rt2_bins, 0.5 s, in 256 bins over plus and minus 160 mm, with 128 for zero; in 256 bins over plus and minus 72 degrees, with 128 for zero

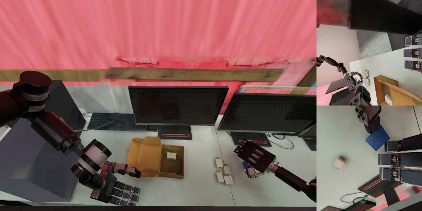R 384 -492 44, 3 -51 -86, -100 2 -5, 26, tips -112 -66 130, -109 -112 131, -73 -114 126, -50 -133 119. L 247 99 156, -12 -99 1, -54 6 -84, 114, tips -111 42 144, -161 175 129, -136 197 129, -109 215 122. Base. Camera 43 -1 883, 69 1 -73, 0 -100 0

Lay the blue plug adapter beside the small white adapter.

0 114 91 108 128 128 127 166 128 128 128 126 126 130 122 119 132 121 118 132 128 128 128 128 128 128 0 128 128 128 128 128 128 128 128 128 128 128 128 128 128 128
